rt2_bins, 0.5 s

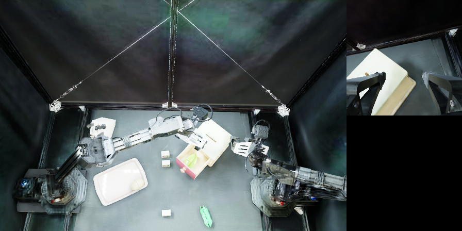R 204 -301 166, 74 21 -63, 0 -95 -31, 63. L 169 -94 205, 8 -33 -94, 60 77 -21, 62. Camera -224 14 1255, 44 -2 -90, 1 -100 3

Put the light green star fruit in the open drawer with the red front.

0 128 128 128 128 128 128 0 128 128 128 129 129 128 2
